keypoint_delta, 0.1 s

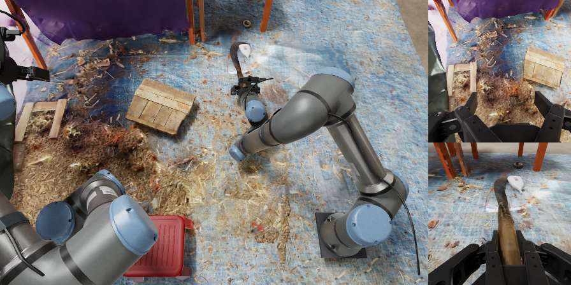R 158 1095 839, -7 53 84, 100 0 8, 32. L -510 666 525, 1 88 48, 100 -1 -1, 88. Camera 1143, 2 90 44, 100 -2 0

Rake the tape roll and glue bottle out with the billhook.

R506498484531500502468501497
